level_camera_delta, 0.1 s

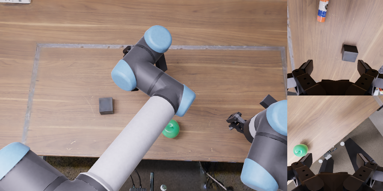R 298 934 165, -1 100 3, 73 2 -69, 85. L -55 1056 408, -35 94 -1, 20 7 -98, 85. Camera 1246, 0 95 30, 100 0 0

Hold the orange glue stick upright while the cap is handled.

R500500500 L543570544494519512500
